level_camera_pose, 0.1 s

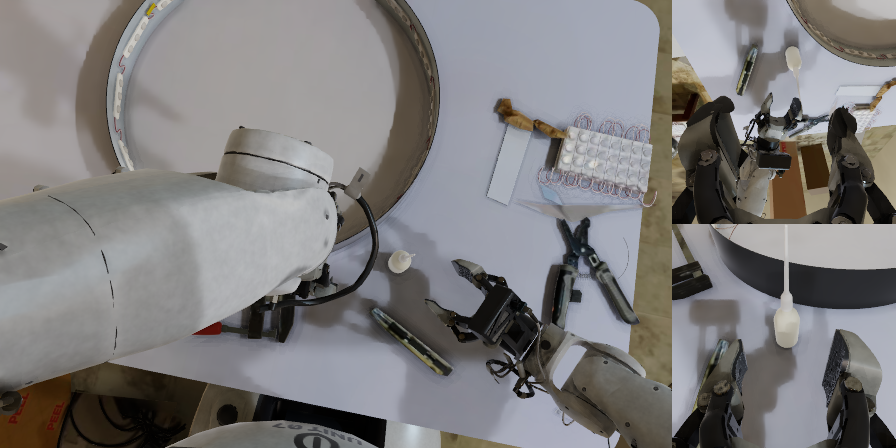R 156 802 60, -77 27 58, 60 0 80, 64. L -15 613 85, 13 99 4, 24 -7 97, 69. Camera 897, 0 98 18, 100 0 0
R539701265423527558560500580064 L496653271513599504524493597069

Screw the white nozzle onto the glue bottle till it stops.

R539700265423527558560500580065 L496653271513599504524493597070
